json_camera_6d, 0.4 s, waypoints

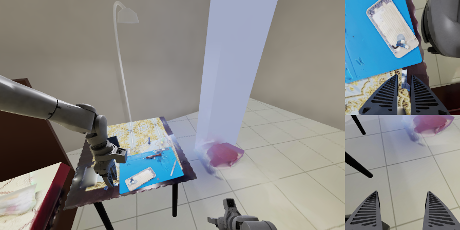R 258 564 750, 0 53 85, 100 2 0, 119. L -290 326 680, 0 87 50, 1 50 -87, 31. Base. Camera 644, 0 -87 -49
{"right": {"position": [0.258, 0.564, 0.750], "rotation": [0.016, -0.846, 0.533, 1.000, 0.016, -0.004], "gripper": 0.119}, "left": {"position": [-0.290, 0.326, 0.680], "rotation": [1.000, -0.004, 0.007, 0.008, 0.496, -0.868], "gripper": 0.031}, "base": [0.000, 0.000, 0.000]}

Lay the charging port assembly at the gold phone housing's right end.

{"right": {"position": [0.258, 0.564, 0.750], "rotation": [0.016, -0.846, 0.534, 1.000, 0.016, -0.004], "gripper": 0.119}, "left": {"position": [-0.293, 0.333, 0.683], "rotation": [1.000, -0.005, 0.011, 0.012, 0.493, -0.870], "gripper": 0.029}, "base": [0.000, 0.000, 0.000]}
